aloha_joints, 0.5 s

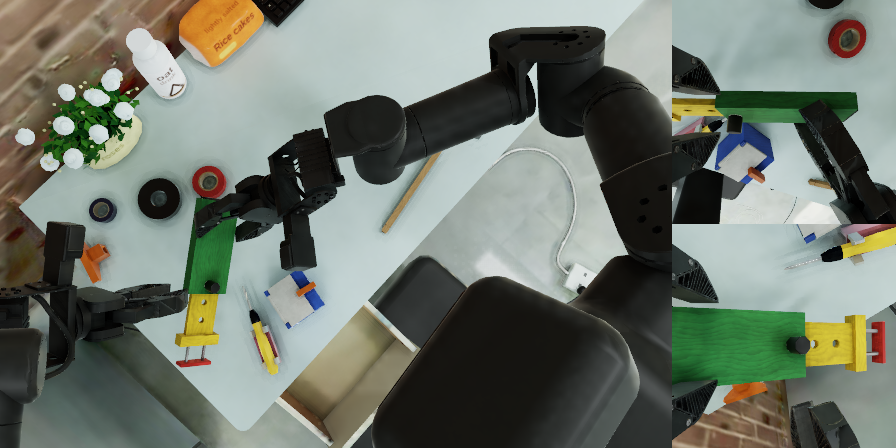R joints -44 -41 71 -111 28 9 40, 433 64 142, 31 65 -69, 52 50 70, 70. L joints -83 53 -87 -97 61 67 -52, 400 175 184, -24 -51 -82, -76 -42 49, 37. Camera 199 22 998, 11 -12 -99, -73 -69 0
[-1.451, 0.928, -1.521, -1.698, 1.057, 1.173, -0.915, 0.34, -0.768, -0.724, 1.235, -1.932, 0.486, 0.163, 0.694, 0.65]

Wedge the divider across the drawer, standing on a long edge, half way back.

[-1.452, 0.926, -1.521, -1.697, 1.057, 1.173, -0.917, 0.33, -0.748, -0.694, 1.246, -1.947, 0.628, 0.110, 0.627, 0.27]
